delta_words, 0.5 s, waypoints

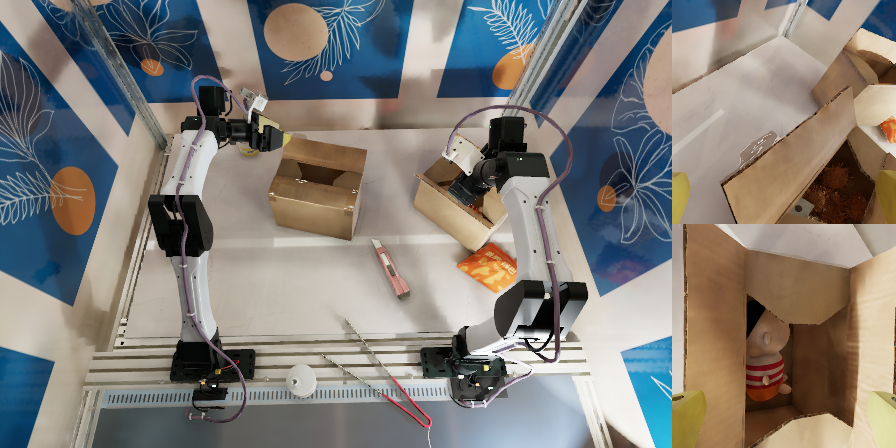R 304 736 549, -5 83 56, 64 -40 65, 81. L -154 751 709, 89 34 29, 42 -43 -80, 92. Camera 998, -1 87 50, 100 1 0

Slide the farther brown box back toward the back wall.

R right 20 down 20 away 23 tipnear 2 cw 1 tipright 3 close 22 L right 24 down 29 away 16 tipaway 1 cw 3 open 1
